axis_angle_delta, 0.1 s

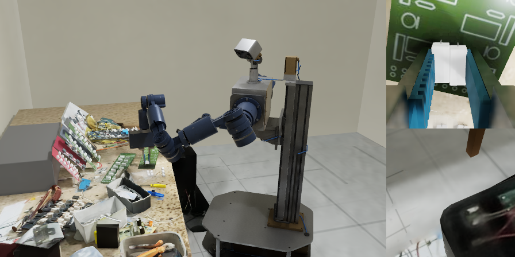R 648 -414 -162, 76 -1 -65, 0 -100 1, 92. L 539 306 28, -1 -1 -100, -86 -51 1, 18. Base. Head 53 43. Camera -174 1952 851, 26 -90 -34, -96 -28 0

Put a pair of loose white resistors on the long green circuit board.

right position: 0.0 0.0 0.0; rotation: 0.19 -0.98 0.05 0.1; gripper: 9.1
left position: 0.1 0.0 -0.5; rotation: 0.54 -0.79 0.28 0.1; gripper: 0.3
head: -0.1 0.0
